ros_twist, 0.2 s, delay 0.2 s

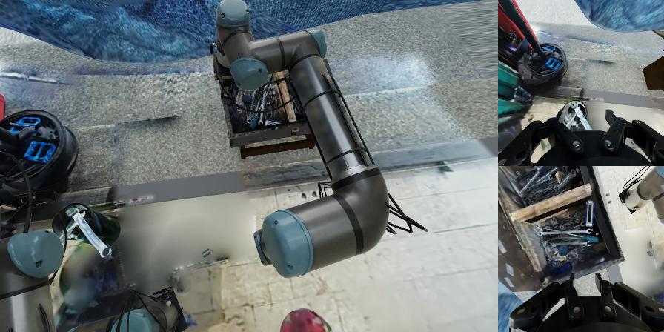R 492 -246 367, 9 7 -99, -78 62 -2, 48. L 396 352 414, 36 -9 -93, -24 -97 0, 88. Camera -24 -44 1083, 34 -18 -92, -47 -88 0

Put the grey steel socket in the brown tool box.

right_twist: {linear: {x: -0.097, y: 0.227, z: -0.149}, angular: {x: -0.03, y: 0.04, z: 0.37}}
right_gripper: {position: 0.049}
left_twist: {linear: {x: 0.000, y: 0.000, z: 0.000}, angular: {x: 0.00, y: 0.00, z: 0.00}}
left_gripper: {position: 0.087}
